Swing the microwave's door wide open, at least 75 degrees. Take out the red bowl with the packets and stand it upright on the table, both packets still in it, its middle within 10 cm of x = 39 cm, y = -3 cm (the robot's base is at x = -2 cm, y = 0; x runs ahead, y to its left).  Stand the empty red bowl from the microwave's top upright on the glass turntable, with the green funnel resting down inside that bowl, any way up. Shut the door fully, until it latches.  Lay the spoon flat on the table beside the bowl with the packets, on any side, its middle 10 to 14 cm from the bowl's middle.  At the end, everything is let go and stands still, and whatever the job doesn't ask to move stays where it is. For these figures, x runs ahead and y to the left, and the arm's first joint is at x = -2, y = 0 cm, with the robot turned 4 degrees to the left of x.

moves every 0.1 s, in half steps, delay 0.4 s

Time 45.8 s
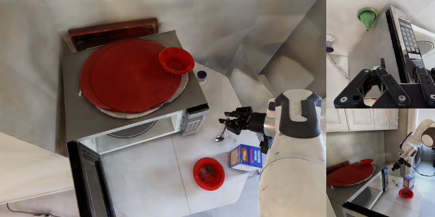C563 R559677332435565539442490419044e532578226

R492578557497470492500
R492584553497468492500
R492590553497466490500
R491582543497470490500
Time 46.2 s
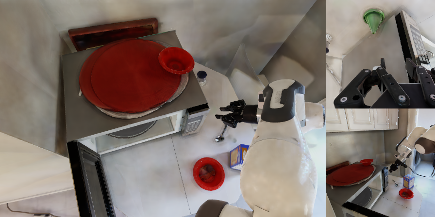C563 R557685339434567533451494413044e533587234

R491580537495470490500
R490570531495472490500
R492562529495474492500
R494554525495478492500
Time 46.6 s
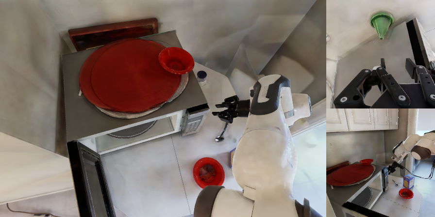C563 R557694347433569527461498408044e537597241

R493548519496480494500
R493542513496482494500
R491538509494484496500
R490534507494486496500
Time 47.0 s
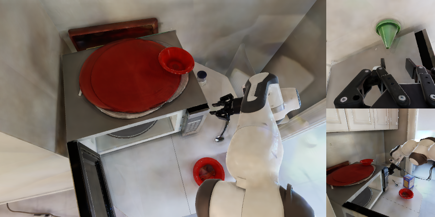C563 R557702351433571522470500405044e539607245

R490532507494486496500
R490532507494486496500
R490530505494488496500
R490526501494490498500
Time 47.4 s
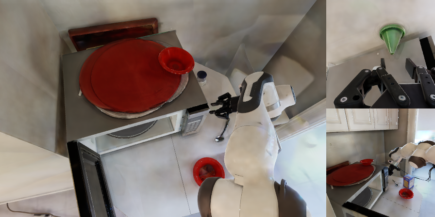C563 R557706354433572519475501403044e542613247

R490520497494492498500
R490516495494494498500
R489514493494494498500
R489514493494494498500
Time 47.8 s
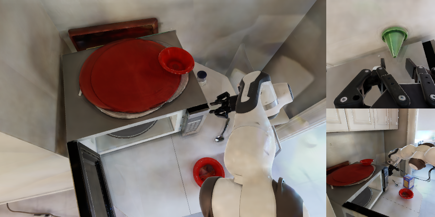C563 R557708355434573517477502403044e543616247

R492512495494496500500
R494510496
R498506498
hold
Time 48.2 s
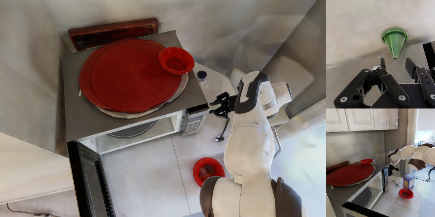C563 R556709355434573515480501402044e544618248

hold
R500496502
hold
hold
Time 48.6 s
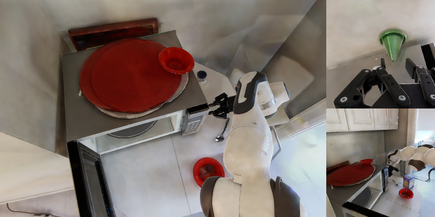C563 R555710354433573513481500402044e544619248

hold
hold
R480522499500490500508
R464538501500482500508
